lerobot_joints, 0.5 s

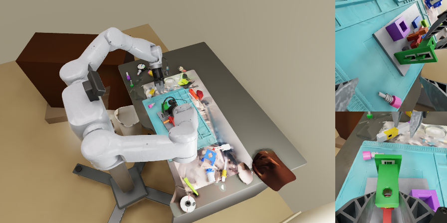R joints 2 -66 -37 -86 72 3 27, 398 82 85, -4 70 -71, 100 5 0, 26. L joints -6 -47 58 -59 -98 27 -68, 419 232 82, -14 -70 -70, -50 -56 66, 82. Camera 68 -577 1118, 26 51 -82, 89 -45 0
{"right_j1.pos": 2.4, "right_j2.pos": -65.8, "right_j3.pos": -37.4, "right_j4.pos": -85.9, "right_j5.pos": 72.4, "right_j6.pos": 3.4, "right_j7.pos": 27.3, "right_grip.pos": 31, "left_j1.pos": -6.4, "left_j2.pos": -47.0, "left_j3.pos": 58.3, "left_j4.pos": -58.7, "left_j5.pos": -97.7, "left_j6.pos": 27.3, "left_j7.pos": -68.4, "left_grip.pos": 99}

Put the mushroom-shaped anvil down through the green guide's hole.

{"right_j1.pos": 6.6, "right_j2.pos": -61.1, "right_j3.pos": -37.7, "right_j4.pos": -89.4, "right_j5.pos": 72.5, "right_j6.pos": 4.4, "right_j7.pos": 30.6, "right_grip.pos": 51, "left_j1.pos": -16.8, "left_j2.pos": -45.4, "left_j3.pos": 65.3, "left_j4.pos": -66.8, "left_j5.pos": -89.1, "left_j6.pos": 35.3, "left_j7.pos": -63.2, "left_grip.pos": 36}
